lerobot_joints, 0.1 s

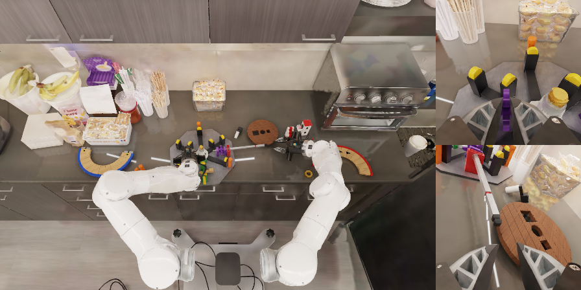R joints -176 54 115 -39 96 -47 51, 608 -254 49, 43 75 -50, 88 -21 43, 21. L joints 158 49 -136 -114 -129 -18 56, 550 176 85, 82 11 -56, 12 -99 0, 8. Camera -111 26 1234, 51 1 -86, 1 -100 -1
{"right_j1.pos": -176.1, "right_j2.pos": 54.0, "right_j3.pos": 115.3, "right_j4.pos": -39.3, "right_j5.pos": 95.6, "right_j6.pos": -46.9, "right_j7.pos": 50.6, "right_grip.pos": 27, "left_j1.pos": 158.2, "left_j2.pos": 48.7, "left_j3.pos": -135.8, "left_j4.pos": -114.1, "left_j5.pos": -129.0, "left_j6.pos": -18.2, "left_j7.pos": 56.2, "left_grip.pos": 10}

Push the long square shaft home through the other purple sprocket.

{"right_j1.pos": -176.1, "right_j2.pos": 54.0, "right_j3.pos": 115.3, "right_j4.pos": -39.3, "right_j5.pos": 95.6, "right_j6.pos": -46.9, "right_j7.pos": 50.6, "right_grip.pos": 28, "left_j1.pos": 158.9, "left_j2.pos": 48.9, "left_j3.pos": -135.4, "left_j4.pos": -113.7, "left_j5.pos": -128.5, "left_j6.pos": -18.7, "left_j7.pos": 55.9, "left_grip.pos": 0}
